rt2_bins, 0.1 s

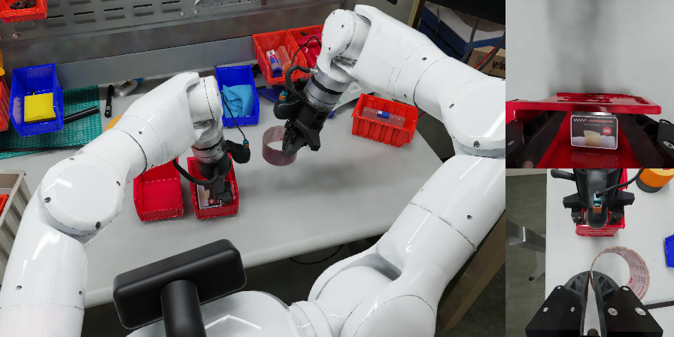R 440 -306 140, 8 36 -93, 98 -20 1, 3. L 485 -176 20, 6 -18 -98, -97 21 -9, 64. Camera -161 17 828, 62 -26 -74, -38 -93 0

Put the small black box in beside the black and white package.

0 128 128 128 128 128 128 255 128 128 128 128 128 128 180
